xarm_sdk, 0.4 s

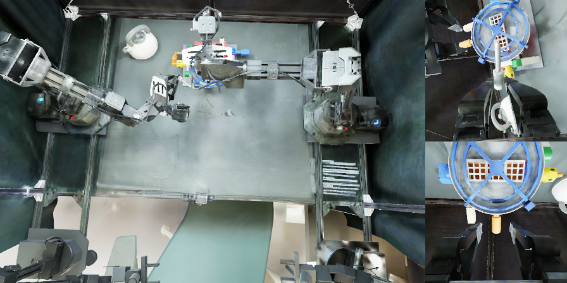R 175 3 203, 71 4 -70, -6 100 -1, 41. L 78 104 176, 76 -45 -47, -47 12 -88, 14. Camera -291 -28 1016, 18 0 -98, 4 -100 0
right.set_servo_cartesian([175.3, 3.2, 203.4, -179.4, 45.3, -176.0])
right.set_gripper_position(544)
left.set_servo_cartesian([78.3, 103.6, 176.2, -118.1, -6.9, -117.3])
left.set_gripper_position(185)

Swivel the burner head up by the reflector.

right.set_servo_cartesian([181.7, 3.8, 206.7, -180.3, 45.5, -177.3])
right.set_gripper_position(547)
left.set_servo_cartesian([78.4, 103.5, 177.9, -118.0, -7.2, -117.3])
left.set_gripper_position(0)
